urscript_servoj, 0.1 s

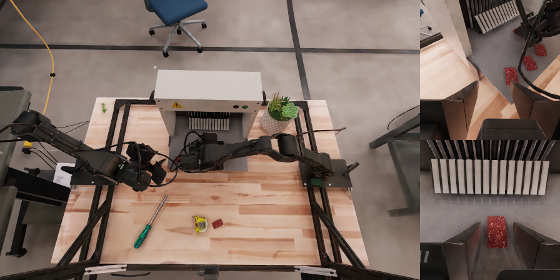R joints 2 139 113 -67 50 94, 115 1 89, 76 -1 -65, -1 -100 0, 42. L joints -23 66 35 -38 -46 -62, 26 205 137, 57 -52 -64, -68 -74 0, 42. Camera -257 7 932, 41 0 -91, 1 -100 1
servoj([0.0393, 2.4213, 1.9650, -1.1759, 0.8711, 1.6435]) # right
rq_move(122) # right
servoj([-0.4062, 1.1452, 0.6095, -0.6576, -0.8090, -1.0767]) # left
rq_move(120) # left

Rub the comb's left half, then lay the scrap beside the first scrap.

servoj([0.0363, 2.4317, 1.9375, -1.1349, 0.8716, 1.6334]) # right
rq_move(118) # right
rq_move(119) # left
